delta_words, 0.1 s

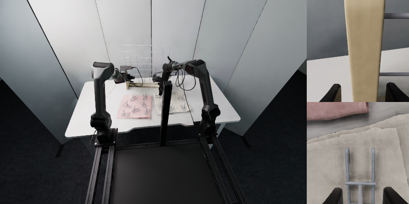R 59 729 857, -20 98 -8, 10 10 99, 31. L -227 670 994, 2 49 87, 100 -1 -2, 34. Camera 780, 0 70 72, 100 0 0

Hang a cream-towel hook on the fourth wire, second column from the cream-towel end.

R left 1 down 1 near 5 ccw 1 close 31 L left 1 down 3 near 3 tipnear 1 tipleft 1 close 34
